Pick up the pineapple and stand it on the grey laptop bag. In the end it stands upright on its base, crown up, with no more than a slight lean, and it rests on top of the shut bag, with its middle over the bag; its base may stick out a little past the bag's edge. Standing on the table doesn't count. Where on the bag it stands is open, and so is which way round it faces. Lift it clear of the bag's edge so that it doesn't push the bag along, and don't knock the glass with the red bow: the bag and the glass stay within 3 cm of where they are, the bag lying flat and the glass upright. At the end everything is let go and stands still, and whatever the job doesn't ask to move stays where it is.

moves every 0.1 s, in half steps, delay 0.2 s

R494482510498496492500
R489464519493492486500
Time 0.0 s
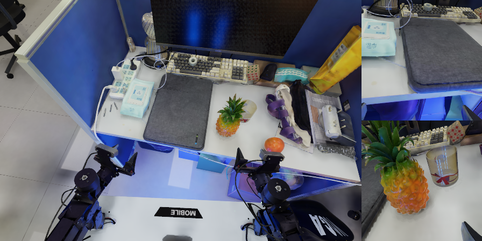C561 R568667317491520598596527504088 L451671320544524587590485459088

R483444529495486480500
R481444531495484476500
R480456535495482474500
R478464537493482474500
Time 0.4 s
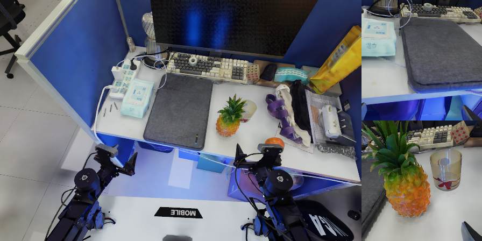C561 R566660321487528595598516508088 L451671320544524587590485459088

R481476531495488480500
R485484523499492488500
R491492516500496492500
R491488514500496494500
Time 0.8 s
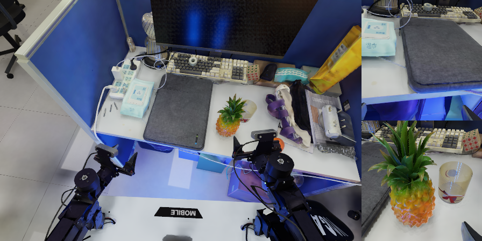C561 R563657326483534593599505516088 L451671320544524587590485459088

R493484514502496494500
R493486514502496494500
R493488512
R496488508
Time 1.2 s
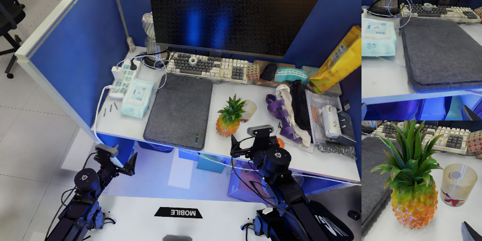C561 R561656329482537591598502518088 L451671320544524587590485459088

R498488504
R498490504
R500490504
R500490502
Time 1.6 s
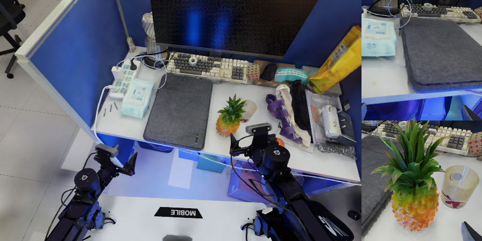C561 R561656330482537591598501519088 L451671320544524587590485459088

R500490502
R498490502
R500490502
R500490502
R498490502
R500490502
R500492502
R500492502
R493500530
R487510559
R490502547
R490494549508500502500
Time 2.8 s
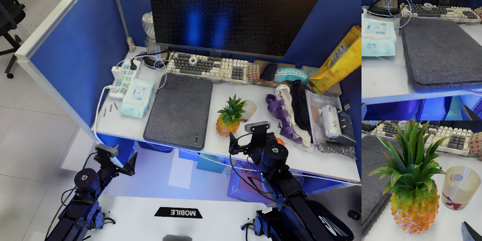C561 R560658333482538591598501519088 L451671320544524587590485459088

R487500563506500502500
R487504561
R487500563506500502500
R485504571506500502500
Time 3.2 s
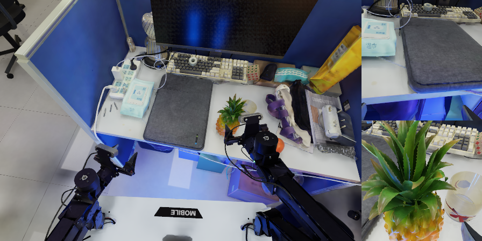C561 R558662343482539590598501519088 L451671320544524587590485459088

R489504557
R490500547506500502500
R490498549506500502500
R494496532504500502460
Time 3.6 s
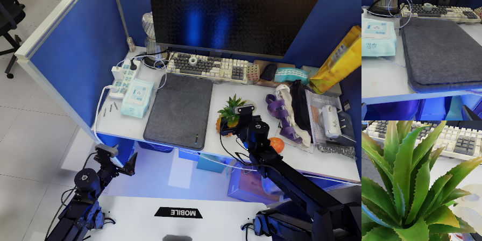C561 R556665355482538591598501519088 L451671320544524587590485459088

R497490514504500502460
R498488504504500502460
R498492504504500502460
R498492504502500502460
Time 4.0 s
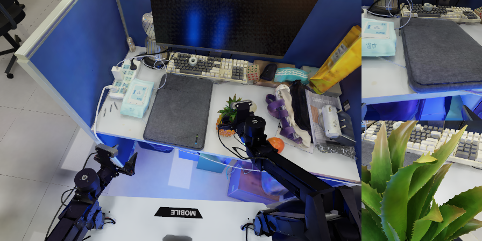C561 R555666359482538591598501519049 L451671320544524587590485459088

R500494502502500502474
R498496500500500502481
R498494500502500502481
R498496500502500502482
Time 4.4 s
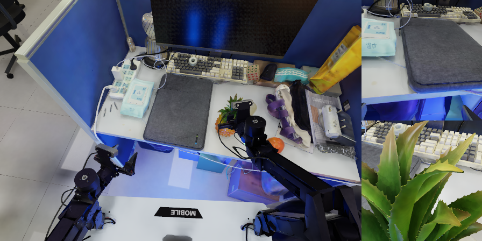C561 R556665359482537591598501519020 L451671320544524587590485459088

R498472500
R498450500
R498418502
R498400502
R498434500
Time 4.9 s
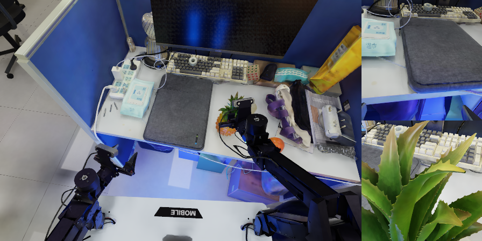C561 R556660359482537591598501519020 L451671320544524587590485459088

R498476498
hold
R498494500
R498492500
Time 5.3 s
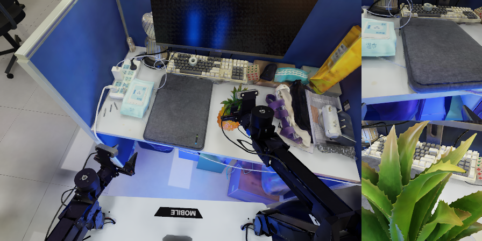C561 R556651359482537591598501519020 L451671320544524587590485459088

R498492500
R498492502
R498492502
R498492502
R498492500
R498492500
R500492502
R500492502
R470488507502498500490
R441484515502494500490
R445486515502494500490
R449488514500494500490
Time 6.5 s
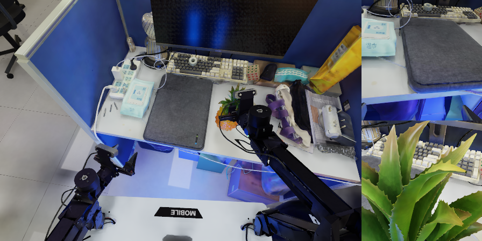C561 R551650360480537591598501521019 L451671320544524587590485459088

R443488517500492500490
R435486517502488502490
R435488517502488500490
R431486519502486500490
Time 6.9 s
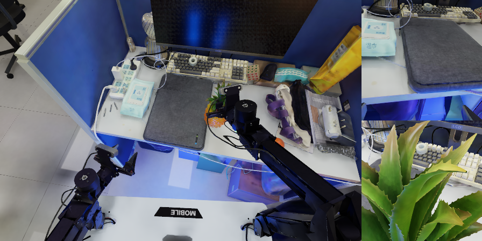C561 R539649363474537589596501528019 L451671320544524587590485459088

R437486517502488500490
R437496515502488500490
R437504513502488500490
R453502512502492500490
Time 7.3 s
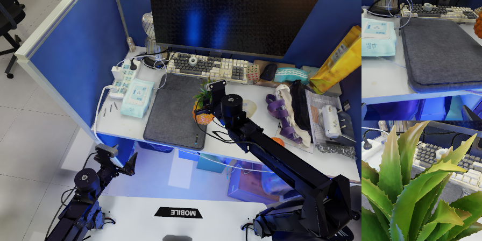C561 R526648366466537586593501536019 L451671320544524587590485459088

R468506510
R476512509
R480516509
R490508506
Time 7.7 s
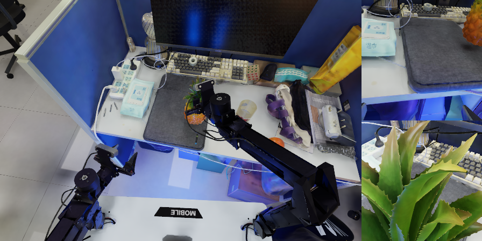C561 R518651368462538584591501541019 L451671320544524587590485459088

R498508504
R500508502
R500512502
R500510502
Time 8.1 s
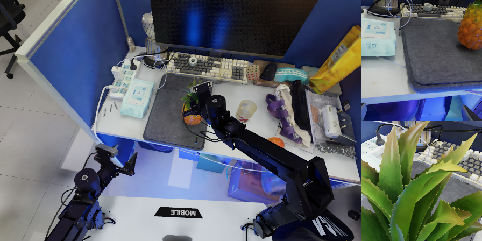C561 R516655368462538584591501541019 L451671320544524587590485459088

hold
R502504500
R502506500
R500508502
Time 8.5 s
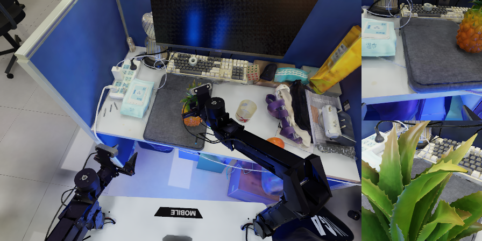C561 R516657368462538584591501541019 L451671320544524587590485459088

R500504502
hold
R502504500
R502504500
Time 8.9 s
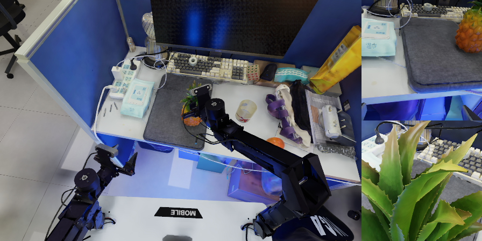C561 R515657369462536585591501541019 L451671320544524587590485459088

R502504500
R502504500
R502504500
R502504498
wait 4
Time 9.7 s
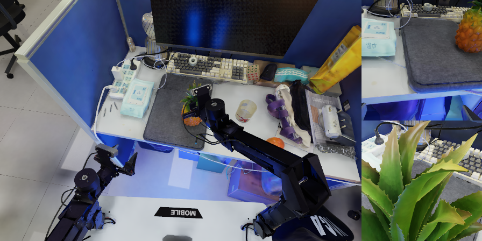C561 R516657369462536585591501540019 L451671320544524587590485459088

hold
R500504500498498500540
R500504500498498500540
R500502500500498500540
R500498500500500500524
R498496500502500500510
R496494500
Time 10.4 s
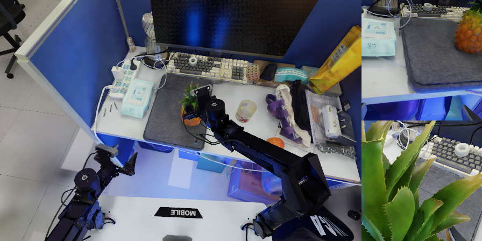C561 R516659368463537585592501540068 L451671320544524587590485459088

R498492502
R498492502
R498492502
R509484484502498502518
R516476463502498502518
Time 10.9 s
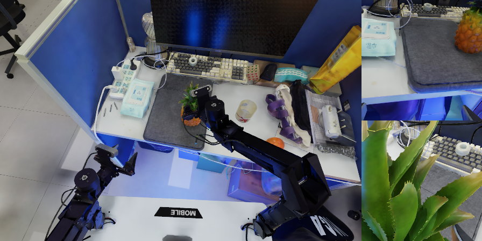C561 R516659368462537585591501540070 L451671320544524587590485459088

R523464447502498502510
R525462439
R520472449
R518476455
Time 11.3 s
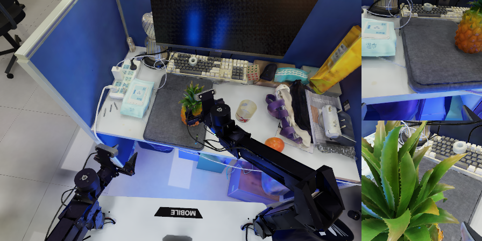C561 R520654359462537585591501541087 L451671320544524587590485459088

R518480457
R518478461
R515482469
R507488482
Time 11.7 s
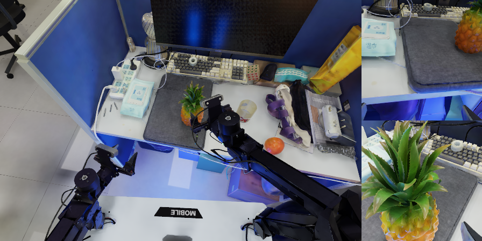C561 R523651351461537585591501541087 L451671320544524587590485459088

R505490484
R507490484
R507488486
R505488488
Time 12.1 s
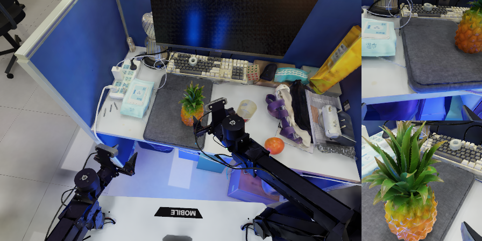C561 R525650347462537584591501541087 L451671320544524587590485459088

R505490486
R505488486
R503490488
R502492494
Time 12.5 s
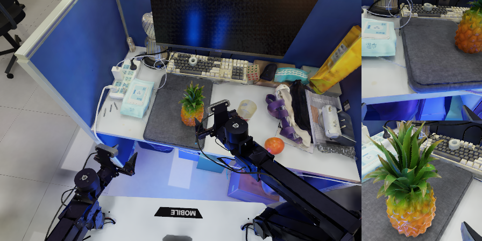C561 R527648344462537585591501541087 L451671320544524587590485459088

R500494498
R500494500
R500494500
R500494500
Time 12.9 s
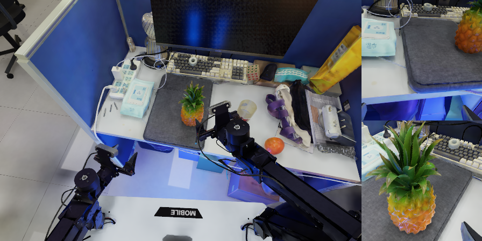C561 R527648343462537585591501541087 L451671320544524587590485459088

R500494500
R500492500
R500492500
R498494502
R498496502
R498496502
R498496502
R498494502
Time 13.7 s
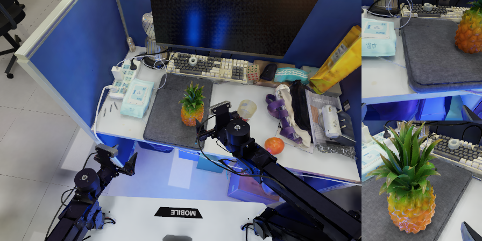C561 R527648343462537585591501541087 L451671320544524587590485459088

R498496502
R498496502
R498496502
R500494502
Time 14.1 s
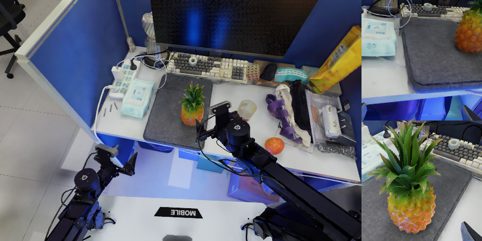C561 R527648343462537584591501541087 L451671320544524587590485459088

R498494502
R498494500
R500494502
R500494502
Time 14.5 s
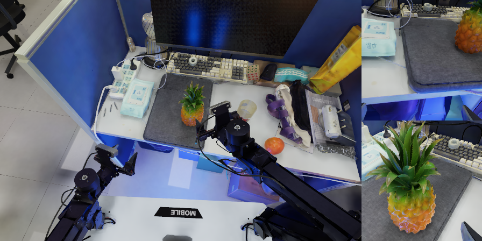C561 R527648343462537584591501541087 L451671320544524587590485459088

R500494502
R498494502
done
